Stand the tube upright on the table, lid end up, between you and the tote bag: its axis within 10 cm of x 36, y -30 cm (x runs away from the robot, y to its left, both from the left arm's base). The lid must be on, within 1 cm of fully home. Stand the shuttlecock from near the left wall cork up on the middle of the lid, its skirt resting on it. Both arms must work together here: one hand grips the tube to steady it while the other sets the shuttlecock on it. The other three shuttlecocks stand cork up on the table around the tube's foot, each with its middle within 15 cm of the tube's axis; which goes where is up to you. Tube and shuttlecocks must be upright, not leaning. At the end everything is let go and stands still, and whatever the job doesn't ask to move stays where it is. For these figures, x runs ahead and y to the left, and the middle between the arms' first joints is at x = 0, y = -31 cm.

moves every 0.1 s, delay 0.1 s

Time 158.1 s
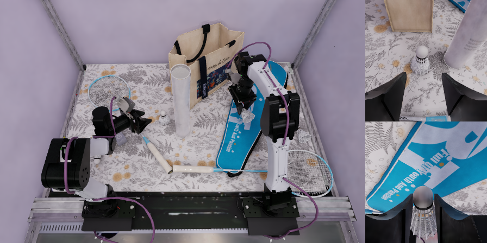C559 R562720394495600502594504533031 L459710384574518565567489427051

R464481518526499523490 L456516473477477509500
R462481521526498524490 L456523471474477510500
R462484522526496524490 L456526470473477510500
R462485522526495524490 L456522471474478511500
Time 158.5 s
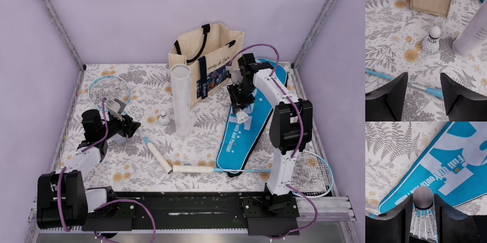C559 R555715394478595521593513535031 L448710376558533574581484443047

R461485521526494525490 L456516474475479511500
R461482522527493525490 L456510476476480512500
R461479523528491525490 L457508475477481512500
R461477524528490525490 L457509472476482513500
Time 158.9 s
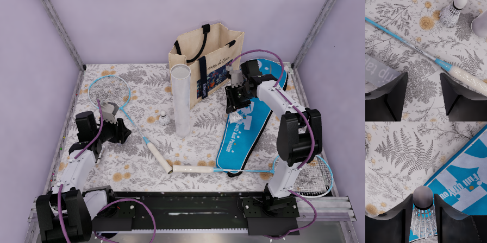C559 R547714394461584536588523542031 L438714369541555573591481463047

R460476523528489524490 L457509471476483513500
R460476521528488524490 L457507470476484513500
R460475519529486523490 L456507470476485513500
R461474518529485523490 L457509469474486513500
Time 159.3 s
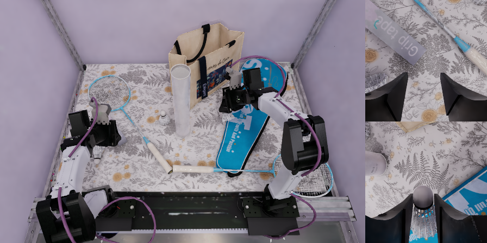C559 R539712396444568548580529553031 L427715362524573564597484481047

R461472518530484522490 L457510469473488512500
R462471517531484521490 L458510468473489512500
R462472515531483520490 L461509470475491511500
R463475513531482520490 L464508471477492511500
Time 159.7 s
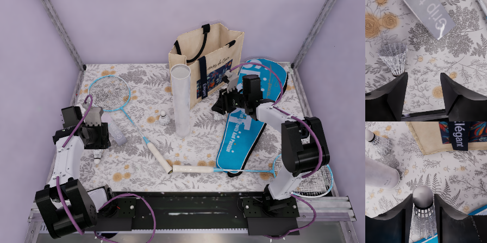C559 R531710398429547553568529567031 L416718354510588547599491496047

R464481512530481518490 L469508475480494509500
R465489509528480517490 L471509478483495508500
R467495506527481515490 L478511485488496507500
R469497503527481513490 L484512490492498505500
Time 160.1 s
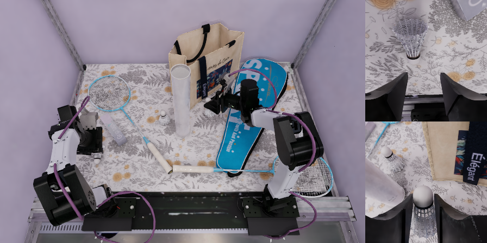C559 R522709400416524549554521581031 L409722348503595530600496502047

R473504501525483511490 L489508495496499504500
R476511500524484510490 L492506497498499503500
R484508498518488508490 L492504498498499503500
R489510498514491506490 L493504497498499503500
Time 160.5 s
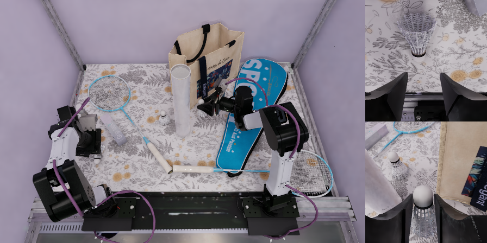C559 R515714402409508541541511590031 L408723347501596526600498503047

R494506498512494504490 L493505497498498503500
R495509499510495503490 L494504497498498502500
R496512498507496502490 L494504497498498502500
R497514498505496502490 L494504497498498502500
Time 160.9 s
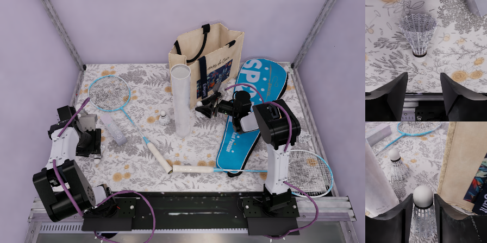C559 R513716402407502537537505593031 L407723347500597526600499503047

R497512498504497502490 L494504497498499502500
R497512498504497502490 L494504497498498502500
R497513498503497501490 L495504497498498502500
R497510498503497501490 L494504497498498502500
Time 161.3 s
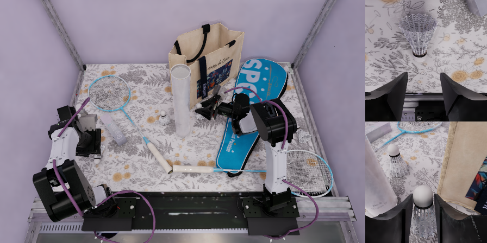C559 R513720402407501537537504593031 L407723347500597526600499502047

R498510498503497501490 L494504497498498502500
R498511498503497501490 L495504497498498502500
R498511498503498501490 L495504497498498502500
R498509498503498501490 L495504497498498502500
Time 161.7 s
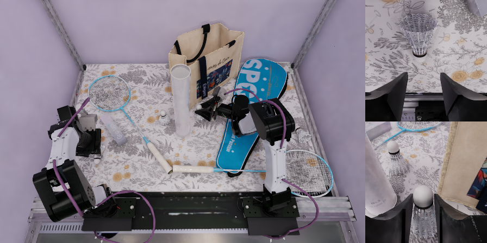C559 R513722401407501536537504593031 L407723347500597526600499502047

R498505499503498501490 L495504497
R498504499503498501490 L495504497
R498505499502498501490 L495504497
R498505499502498501490 L496504498
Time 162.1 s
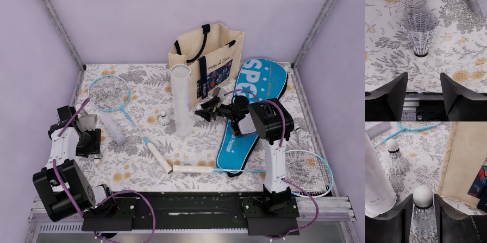C559 R513722401407501536536504593031 L407724347499597526600500503047

R498505499502498501490 L498503498
R498505499502498501490 L499502498
R498505499502498501490 L499501498
R498504499502498501490 L499501498
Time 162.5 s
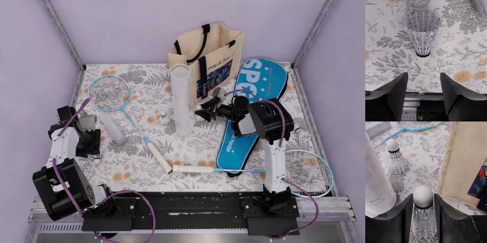C559 R513723401407501536536504593031 L406724346498597525600501503047

R498500499
R498496500
R498495501
R499496501
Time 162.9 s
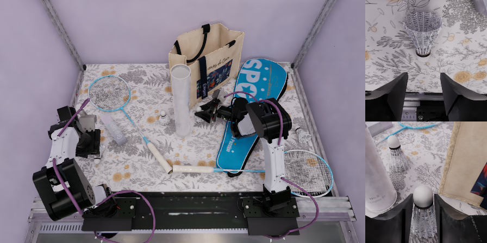C559 R513724401406500535535503594031 L406724346498597525600501504047

R499497501
R499497501
R499497502
R499498502
R499498502
R500498502
R500498502
R499497501
R499498502
R499497502
R499497502
R500498502
R500498502501500500526 L500508501
R500498502501500500526 L499515501
R500498502501500500525 L499524502
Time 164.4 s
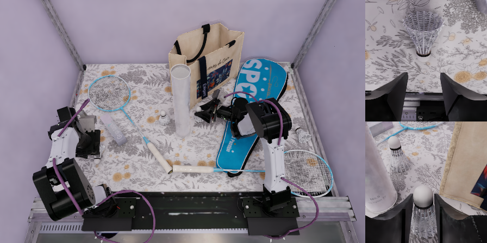C559 R513724400406500535535503594043 L406725346498597524600501504047

R500498502 L498528503
R500498502 L497527506
R499497502 L496524507503499501500
R506490499 L496518509504499502500
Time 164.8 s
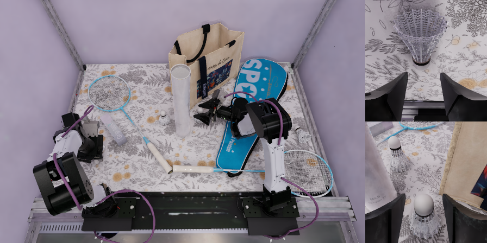C559 R513724401406500535535503594056 L406734344499598522600500504047

R514483496 L496514509504499502500
R527478493498503499500 L497508508503500501500
R539474490496507498500 L498504507
R537477493496508497500 L499501505
